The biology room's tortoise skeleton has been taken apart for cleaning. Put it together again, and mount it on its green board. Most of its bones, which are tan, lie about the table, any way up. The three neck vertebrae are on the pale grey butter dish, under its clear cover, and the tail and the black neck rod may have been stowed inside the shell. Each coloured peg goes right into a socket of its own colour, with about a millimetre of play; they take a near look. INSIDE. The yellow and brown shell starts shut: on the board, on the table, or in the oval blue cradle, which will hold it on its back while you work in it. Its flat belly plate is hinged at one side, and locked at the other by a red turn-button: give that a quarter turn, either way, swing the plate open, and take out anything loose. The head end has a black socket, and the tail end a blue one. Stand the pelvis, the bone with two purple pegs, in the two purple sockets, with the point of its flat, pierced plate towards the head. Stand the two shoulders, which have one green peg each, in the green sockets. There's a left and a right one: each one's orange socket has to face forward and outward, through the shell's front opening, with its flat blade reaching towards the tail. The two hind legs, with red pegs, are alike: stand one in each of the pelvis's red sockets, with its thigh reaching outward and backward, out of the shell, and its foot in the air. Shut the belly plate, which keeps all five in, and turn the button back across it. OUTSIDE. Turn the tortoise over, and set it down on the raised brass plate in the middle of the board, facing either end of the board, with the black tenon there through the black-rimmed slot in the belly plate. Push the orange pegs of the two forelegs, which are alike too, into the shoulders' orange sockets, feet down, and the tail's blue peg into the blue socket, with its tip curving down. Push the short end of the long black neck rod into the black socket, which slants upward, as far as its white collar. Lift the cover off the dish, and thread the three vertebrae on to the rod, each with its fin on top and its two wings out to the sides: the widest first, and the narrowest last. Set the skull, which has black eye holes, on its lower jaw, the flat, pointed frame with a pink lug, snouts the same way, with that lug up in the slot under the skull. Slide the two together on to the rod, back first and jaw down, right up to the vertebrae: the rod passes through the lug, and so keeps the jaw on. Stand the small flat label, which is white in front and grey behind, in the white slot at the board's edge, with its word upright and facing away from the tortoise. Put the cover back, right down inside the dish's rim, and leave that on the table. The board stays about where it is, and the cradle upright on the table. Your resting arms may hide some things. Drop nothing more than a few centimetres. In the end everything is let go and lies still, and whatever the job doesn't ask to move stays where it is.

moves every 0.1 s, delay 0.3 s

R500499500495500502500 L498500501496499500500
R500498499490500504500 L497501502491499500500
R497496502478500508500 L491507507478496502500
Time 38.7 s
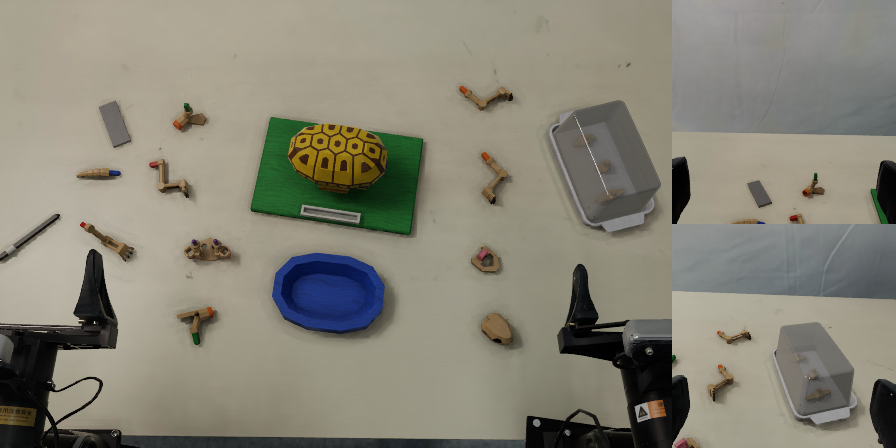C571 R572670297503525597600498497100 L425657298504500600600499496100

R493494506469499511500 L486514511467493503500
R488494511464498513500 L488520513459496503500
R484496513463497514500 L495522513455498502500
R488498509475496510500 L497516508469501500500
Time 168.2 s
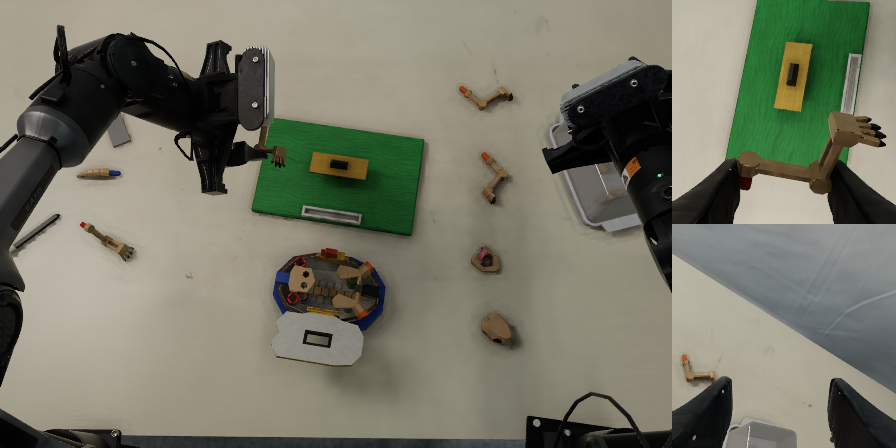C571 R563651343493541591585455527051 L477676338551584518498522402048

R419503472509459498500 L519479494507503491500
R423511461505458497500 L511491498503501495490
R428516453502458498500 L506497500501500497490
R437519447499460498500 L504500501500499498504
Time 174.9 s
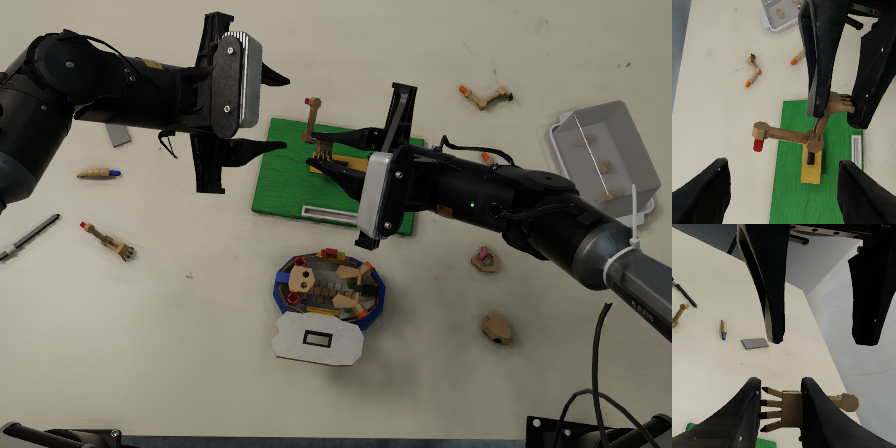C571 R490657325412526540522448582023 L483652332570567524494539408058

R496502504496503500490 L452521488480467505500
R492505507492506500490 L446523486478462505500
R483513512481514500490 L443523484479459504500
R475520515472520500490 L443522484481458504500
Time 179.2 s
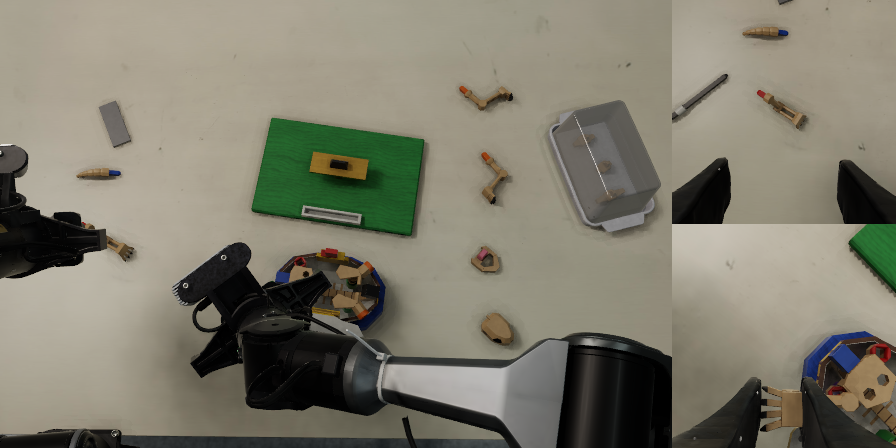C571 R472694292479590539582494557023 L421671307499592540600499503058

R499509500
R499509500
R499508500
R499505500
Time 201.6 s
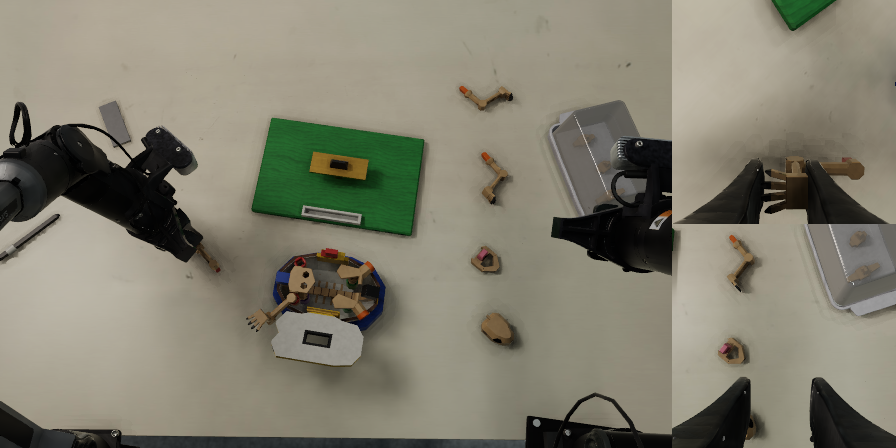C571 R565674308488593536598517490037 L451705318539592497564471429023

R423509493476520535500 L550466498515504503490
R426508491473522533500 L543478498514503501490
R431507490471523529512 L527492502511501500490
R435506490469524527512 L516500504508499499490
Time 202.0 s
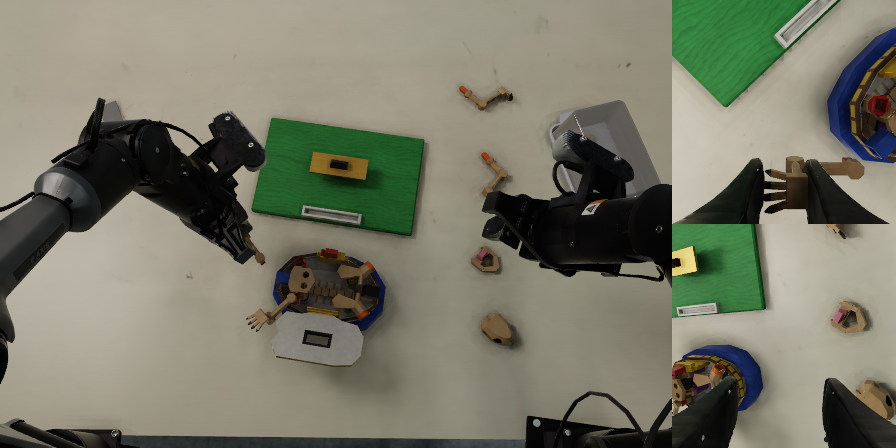C571 R543679308461588525584546471048 L467695317530595503558484420023

R440506489467525524506 L506500505505498499490
R443507488465525522500 L502499504
R451508489466524517500 L500497504
R458509490468522514500 L499497503
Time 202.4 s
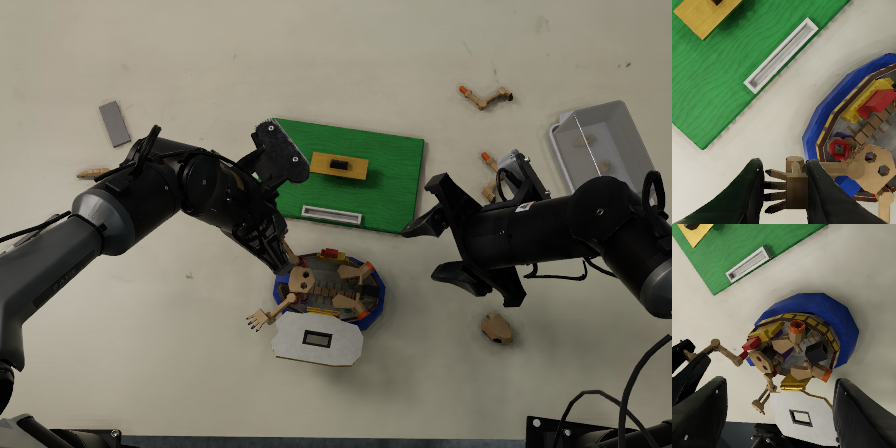C571 R520682305437577512555555437059 L478692316529595512555494417023

R471507492476517510500 L499496503
R480506493483512507500 L500497503
R489503495490507504500 L500497502
R494501496495503502500 L500497502
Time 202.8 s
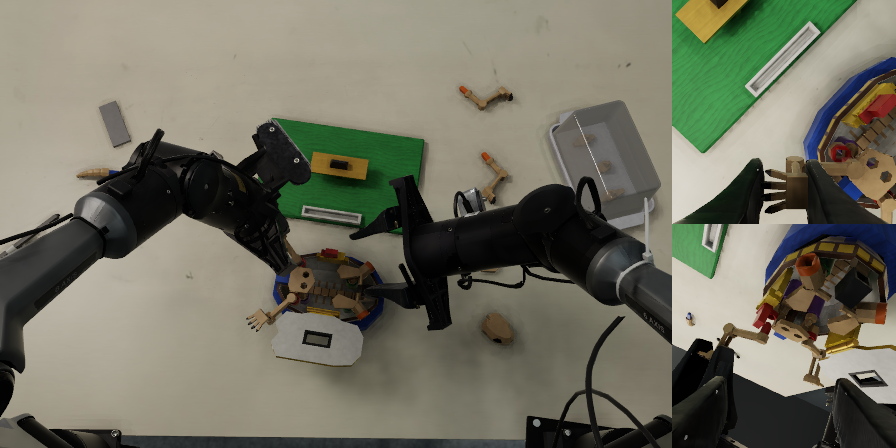C571 R502685302425565505522533408059 L479693316530594514556495417023

R497500496497501501500 L501497502
R498500496 L501497501
R498500496 L501497501
R498500496 L501497501
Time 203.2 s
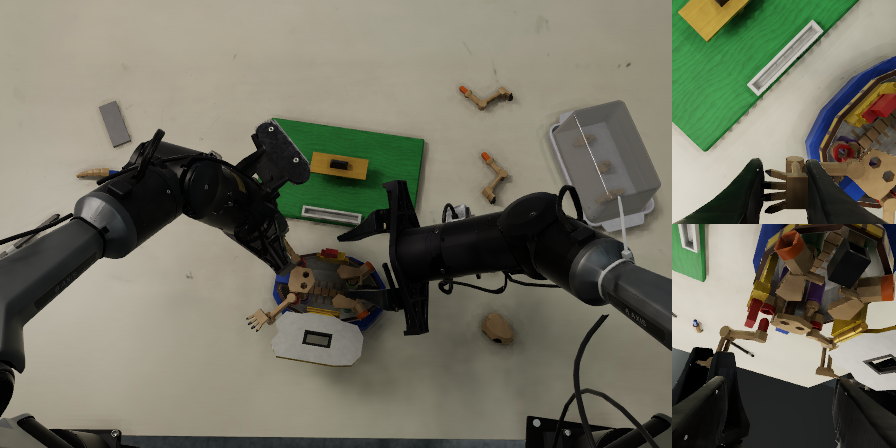C571 R499686302422563506512524404059 L478693316529595514556495418023

R498500496 L501498501
R499500497 L501498501
R499499497
R499499498
R499499498
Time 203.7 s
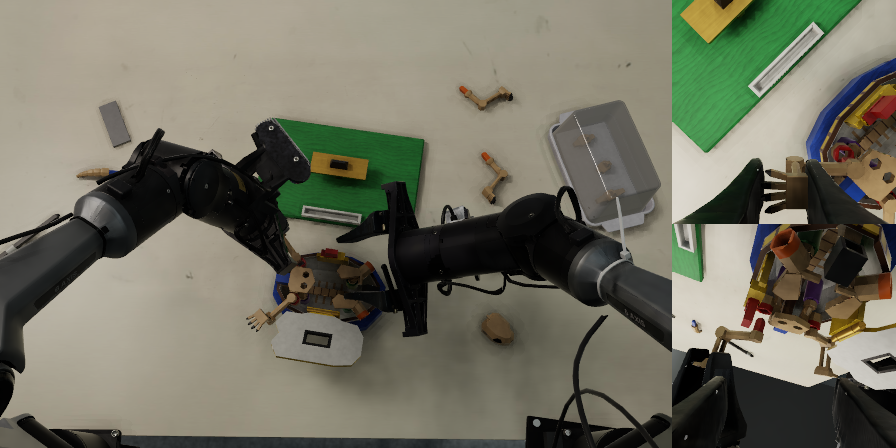C571 R498686302422563505512523403059 L478692317529595515557495418023

hold
hold
hold
hold
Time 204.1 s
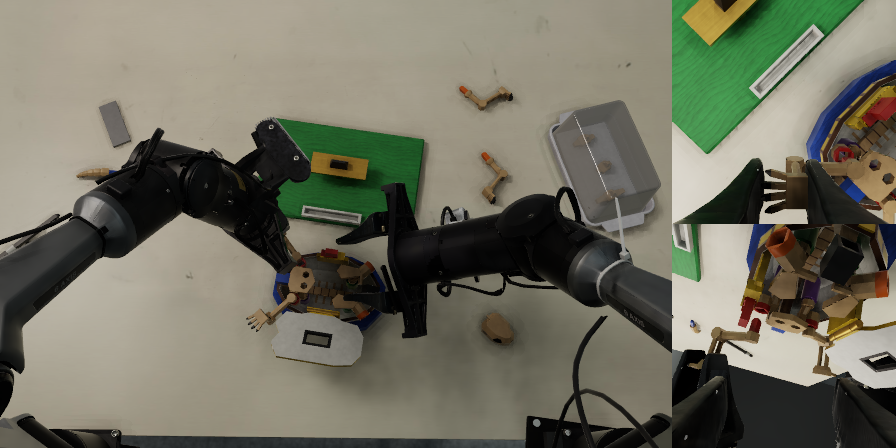C571 R498687301422563505512522403059 L479692317529594515557496418023

hold
L500502499
L500505499502500499490
L500505499
L500504499
L500504498
L500504497
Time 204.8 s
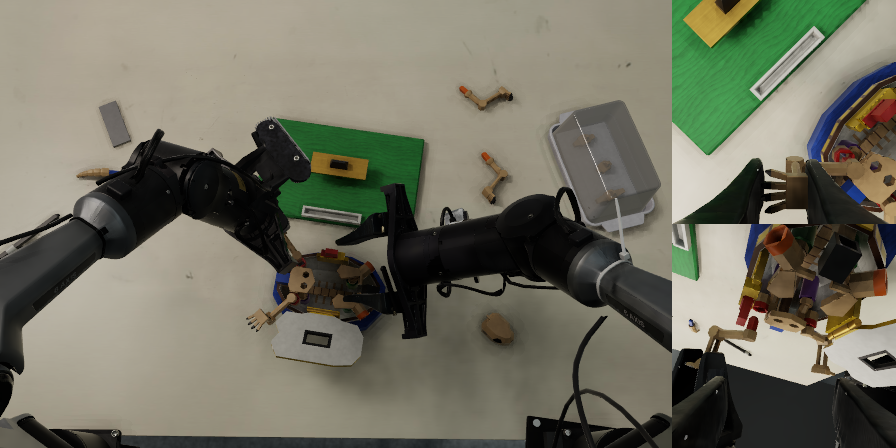C571 R498686301422563505512522403059 L479692317530594516557496418023

L500505497
L500506497
L500507497
L500509497
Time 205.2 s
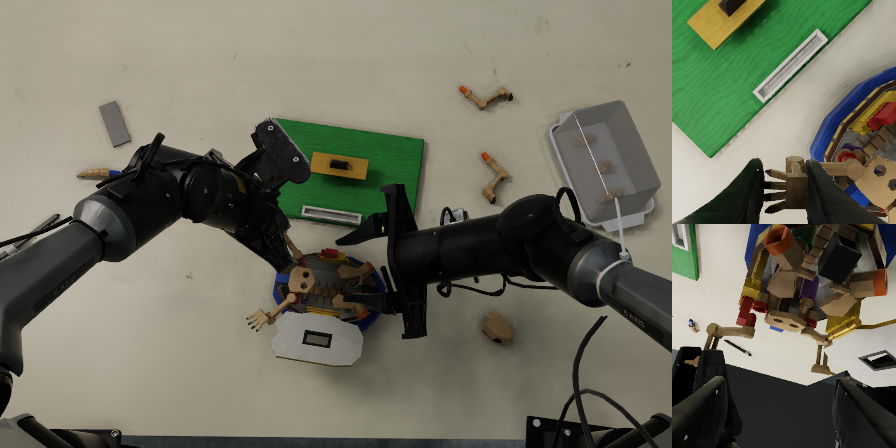C571 R498686301422563505512522403059 L479693318530594518557497418023

L500512497
L500515497
L500516496
L500516496
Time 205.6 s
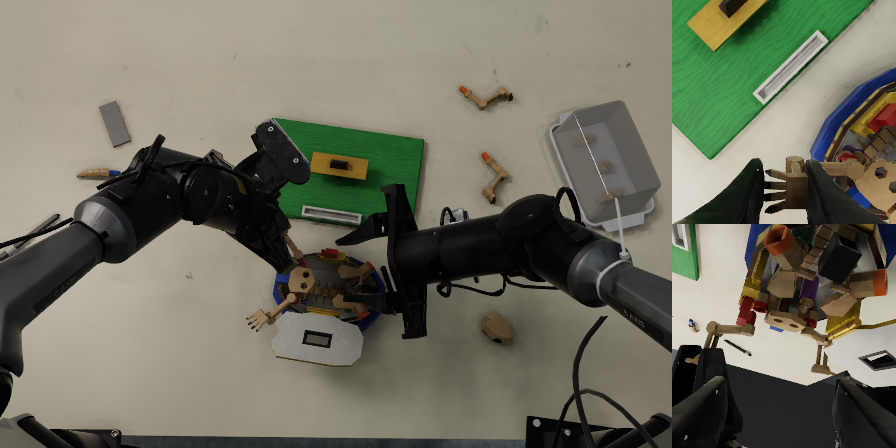C571 R498686301422563505512522403059 L479693318531593518557498418023

L499514495497500501490
L498514495497500502490
L498514494497500502490
L498513494496500502490
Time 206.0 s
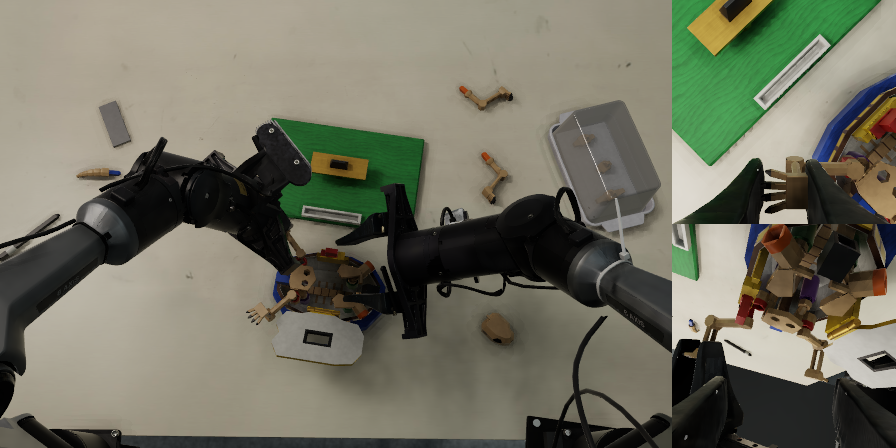C571 R498686301422563505512522403059 L480694318532593520557498418023

L497513494496500502490
L497514494496500502490
L497513494497500502490
L497512494497500502490
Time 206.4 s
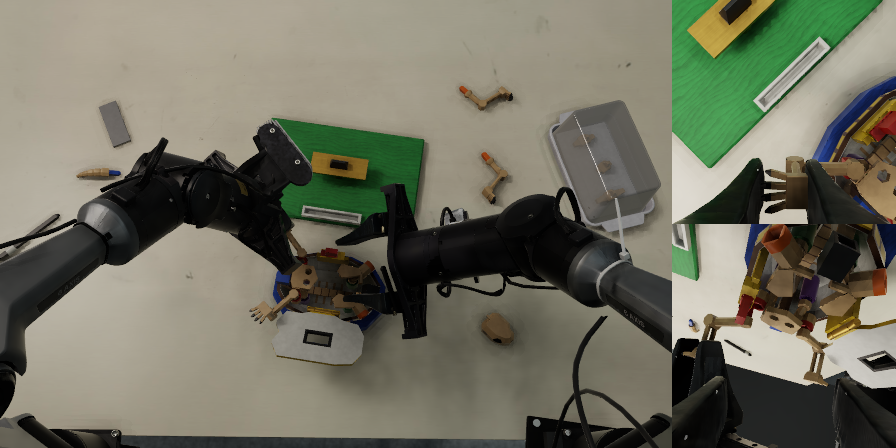C571 R498686301422563505512522403059 L480694318532593520557498418023

L497512494496500502490
L497512494497500502490
L497512494497500502490
L497512494496500502490
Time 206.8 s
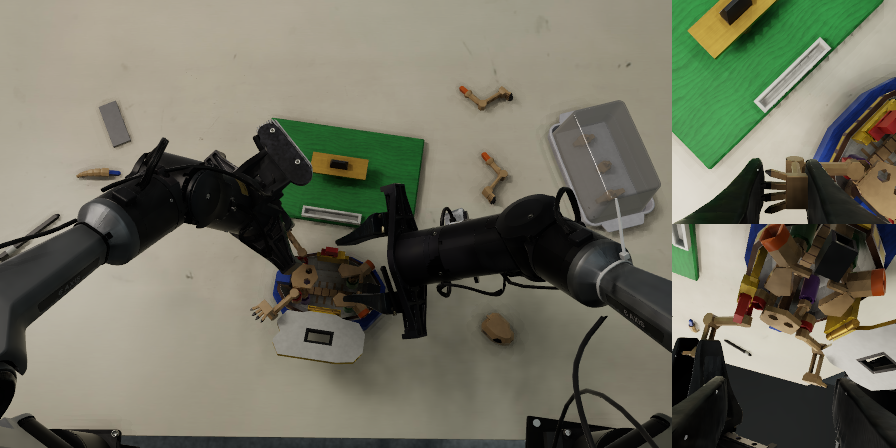C571 R498686301422563505512522403059 L480694319532593520557498418023

L497512494497501502490
L497512494497501502490
L497512494496500502490
L497512494496500502490
L497508495497500502490
L498503496
L498499497498500501490
L499494499
L500490500500501500490
L500487501
L500488502
L500489502
L500490502
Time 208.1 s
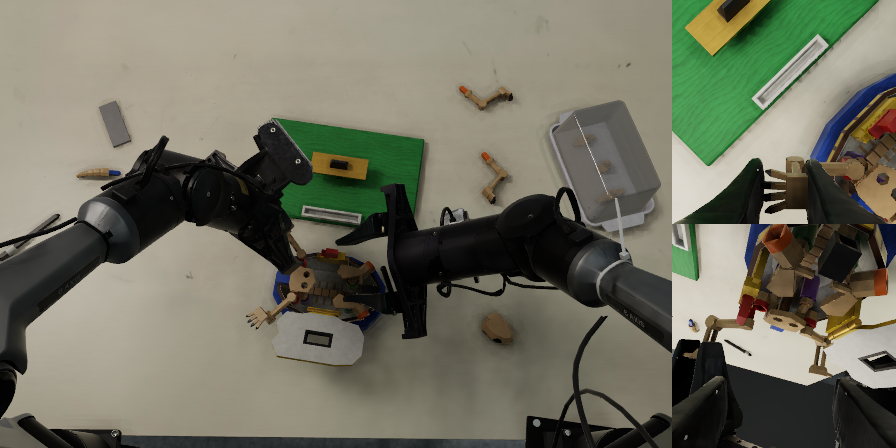C571 R498686301422563505512522403059 L480694318531593519557498418023

L500491502
L500491502
L500491502
L500492502
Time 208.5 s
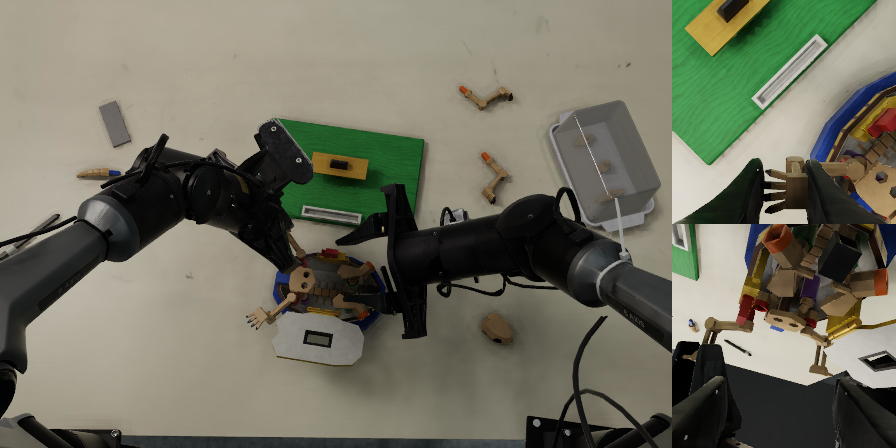C571 R498686301422563505512522403059 L480693318531593518556498418023

L500495501
L499498501
hold
hold
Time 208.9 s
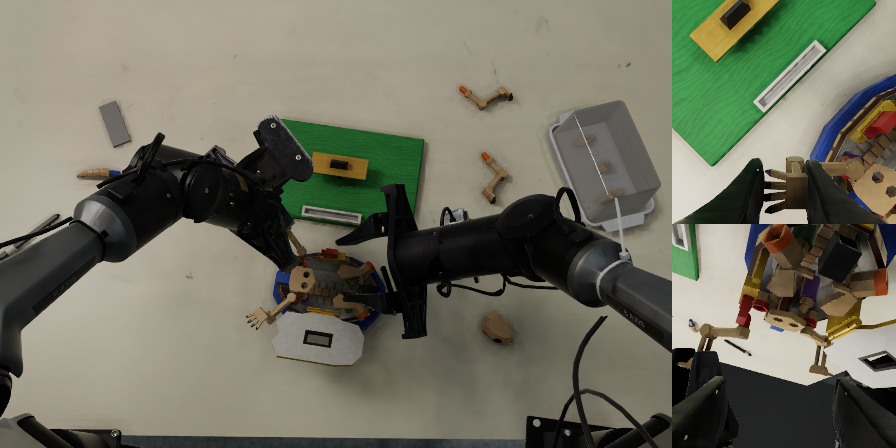C571 R498686301422563505512522403059 L480692318532593519556498417023

hold
L499502498499500501490
L497504497497500502490
L496506496496500502490
L496507495495500502490
L497507497496500502490
L499506498497500501490
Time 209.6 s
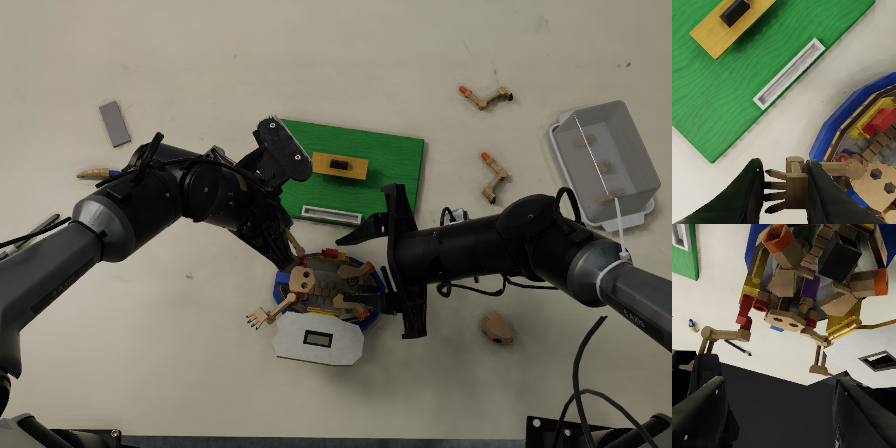C571 R498686301422563505512522403059 L480691318531593518556498417023

L499506499
L499506499
L499506499
L500506499
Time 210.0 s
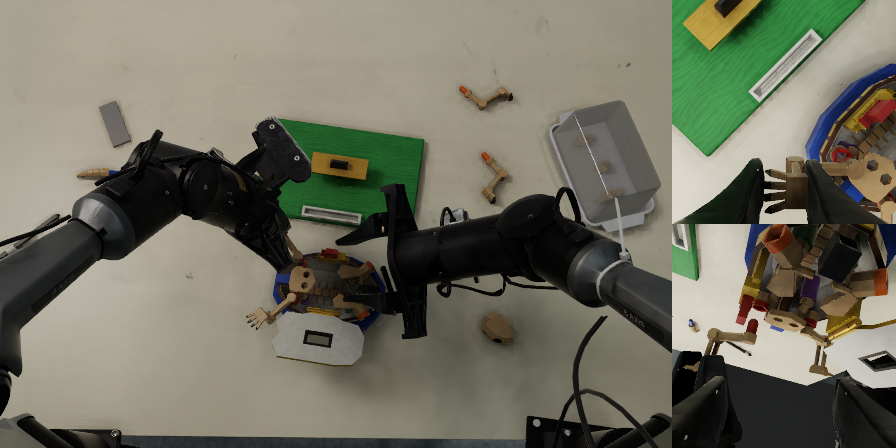C571 R498686301422563505512522403059 L479691317530594516556496417023

L500505499
L500503499
hold
hold
hold
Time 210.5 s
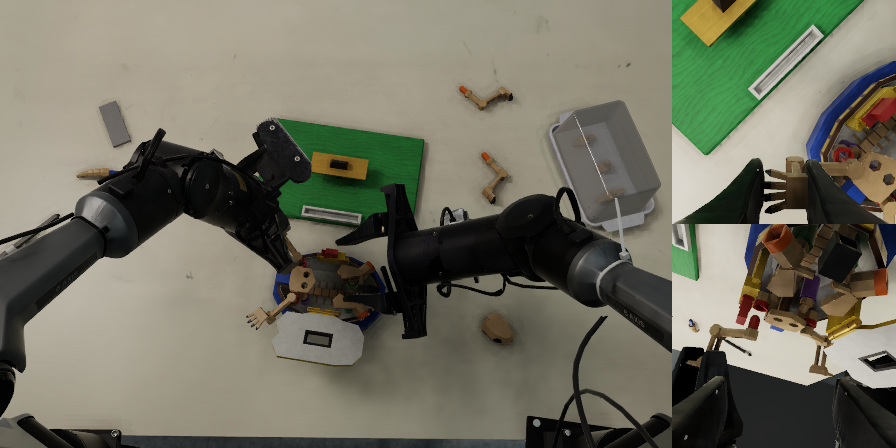C571 R498686301422563505512522403059 L479693317530594515556496418023

L500502500
L500504500
L500503500
L500502500
L500502500
L500502500
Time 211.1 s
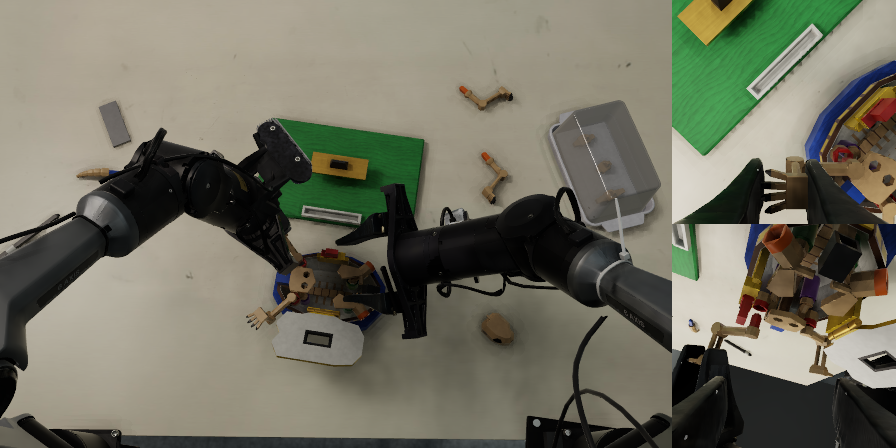C571 R498686301422563505512522403059 L479693317530594514557495418023

L500503501
L501503502
L501504501
L501505501
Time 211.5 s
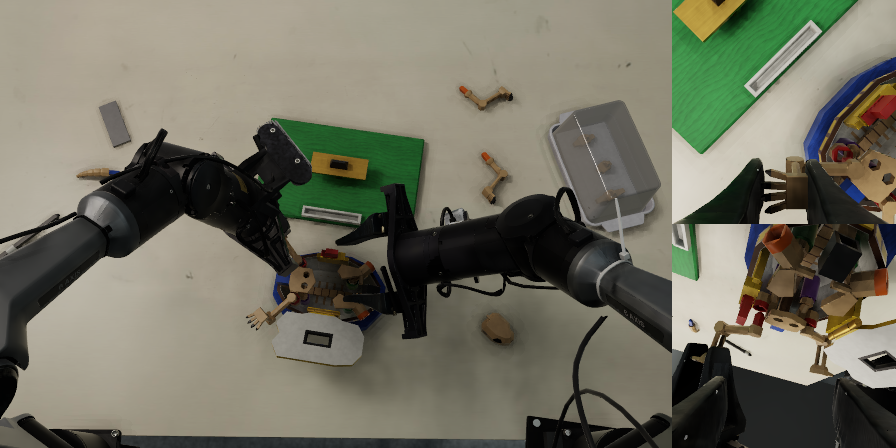C571 R498686301422563505512522403059 L479694316529595514556494418023

L501507501
L501509501
L501509500
L501509500
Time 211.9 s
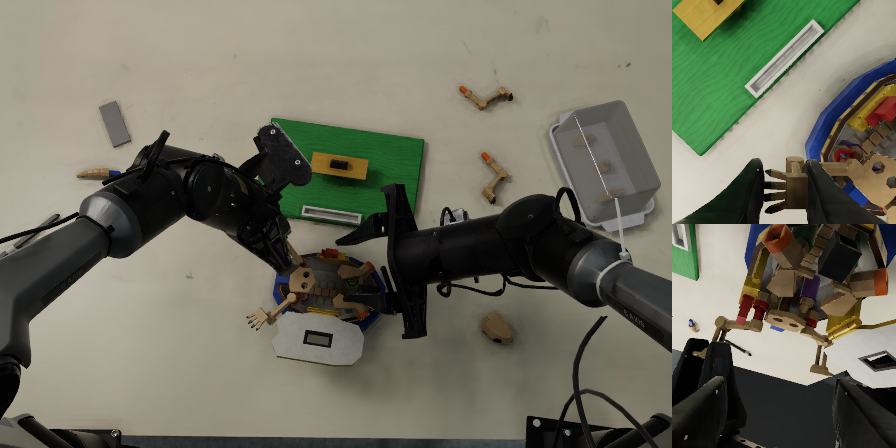C571 R498686301422563505512522403059 L479695317530594514557495418023

L501505501
L501503501
hold
hold
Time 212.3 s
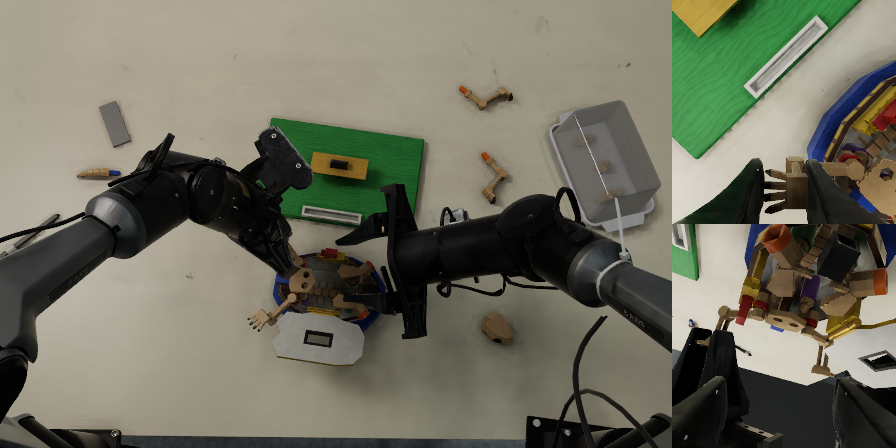C571 R498686301422563505512522403059 L479697317530594514557495418023

hold
hold
hold
hold
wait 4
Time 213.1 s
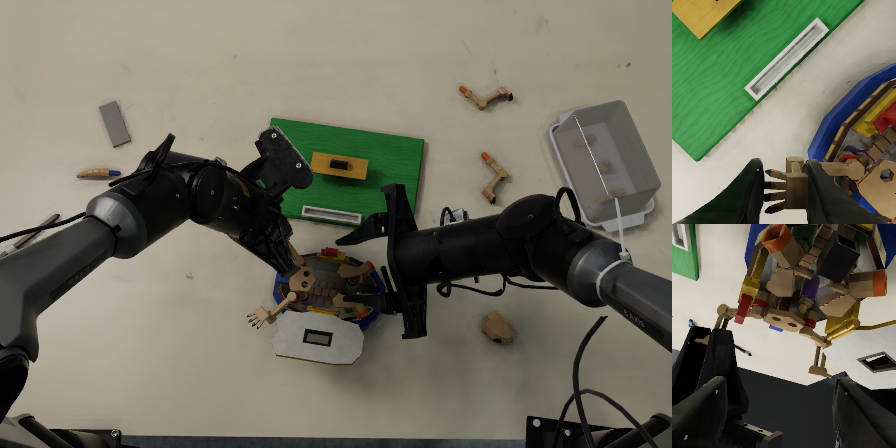C571 R498686301422563505512522403059 L479698317530594515557495418023

L499501499500500501514
L499501499500500501512
L499500499500500501508
L500496500
L501496500
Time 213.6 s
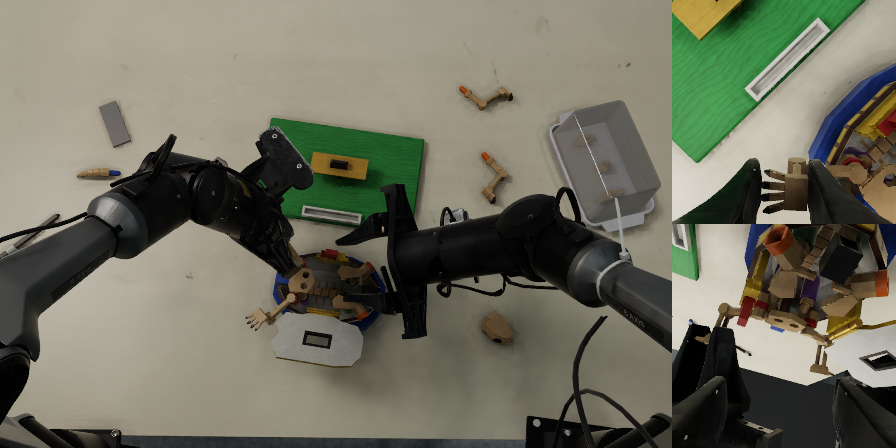C571 R498686301422563505512522403059 L479698317529594515557495418030

L501496500
L498487498
L495477497
L493471496500500499500
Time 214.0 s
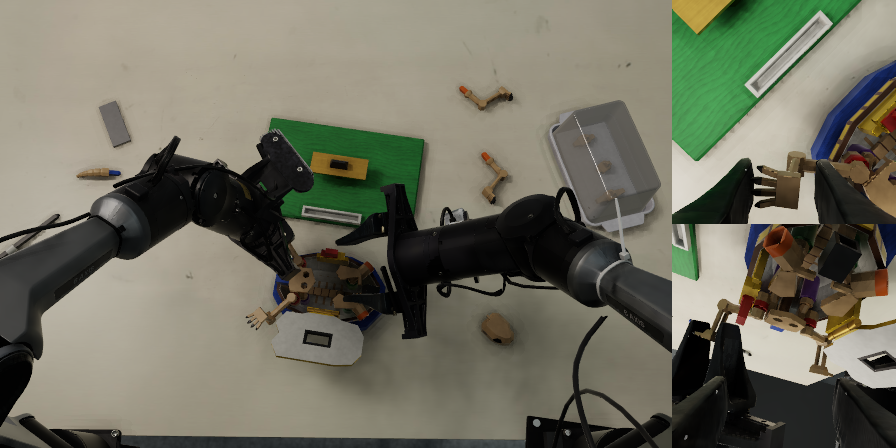C571 R498686301422563505512522403059 L479699317529595515557496418034

L492470497
L494480498
L495488501
L497494502
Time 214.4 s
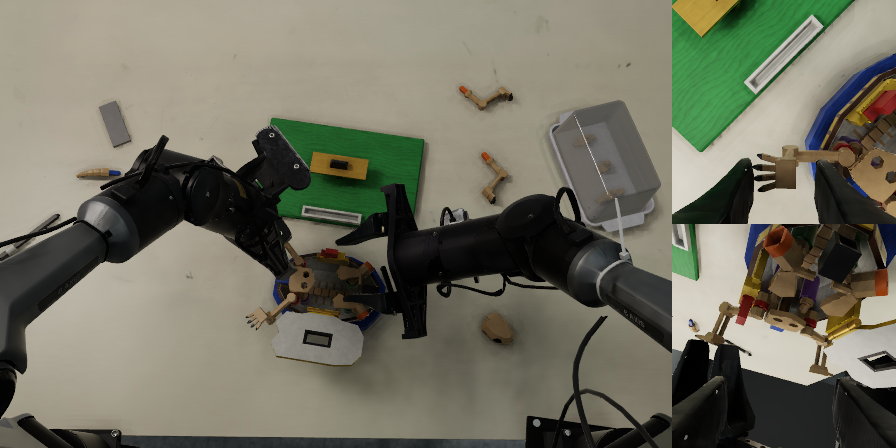C571 R498686301422563505512522403059 L478694315529595515556495417034

L497495502
L498495502
L498495502
L499496502
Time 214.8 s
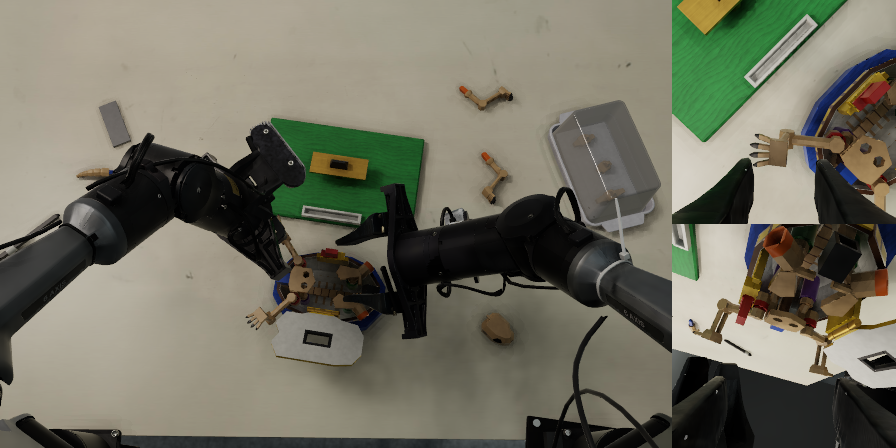C571 R498686301422563505512522403059 L477691315529595514556495417034

L499498501
hold
hold
hold
